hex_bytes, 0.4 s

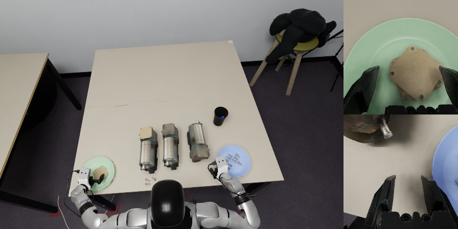R 208 1114 338, -20 76 62, 96 3 27, 34. L -436 1133 318, 15 62 77, 98 -2 -19, 81. Camera 1174, -2 85 52, 100 2 0

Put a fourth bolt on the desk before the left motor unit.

7FE9E18407407EB8F6934800800800800800800001
